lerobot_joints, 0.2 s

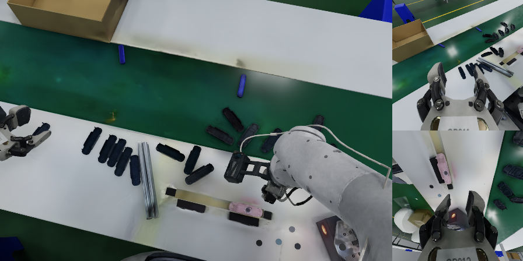R joints 48 -88 -76 -106 25 -31 25, 370 -153 100, -4 6 -100, 98 -17 -5, 37. L joints 111 -63 -139 -117 14 -50 -66, 367 405 236, 79 -49 -36, -53 -85 -2, 68. Camera 135 -21 975, 37 9 -92, 23 -97 0
{"right_j1.pos": 48.5, "right_j2.pos": -87.8, "right_j3.pos": -75.8, "right_j4.pos": -106.1, "right_j5.pos": 24.5, "right_j6.pos": -30.9, "right_j7.pos": 25.2, "right_grip.pos": 29, "left_j1.pos": 110.6, "left_j2.pos": -63.3, "left_j3.pos": -138.6, "left_j4.pos": -117.1, "left_j5.pos": 14.2, "left_j6.pos": -49.6, "left_j7.pos": -66.5, "left_grip.pos": 54}

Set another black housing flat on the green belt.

{"right_j1.pos": 47.9, "right_j2.pos": -84.5, "right_j3.pos": -79.3, "right_j4.pos": -104.4, "right_j5.pos": 25.2, "right_j6.pos": -30.4, "right_j7.pos": 24.2, "right_grip.pos": 29, "left_j1.pos": 111.6, "left_j2.pos": -57.6, "left_j3.pos": -134.2, "left_j4.pos": -115.9, "left_j5.pos": 13.0, "left_j6.pos": -49.3, "left_j7.pos": -66.5, "left_grip.pos": 31}
